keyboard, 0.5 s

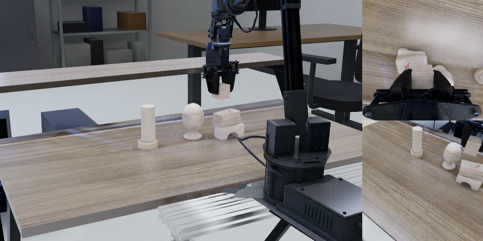R 87 227 1047, -1 100 0, -79 -1 -61, 28. Camera 345, 0 28 96, 100 0 0

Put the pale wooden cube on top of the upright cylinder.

> a52 r5 s21 k1 e14 x11
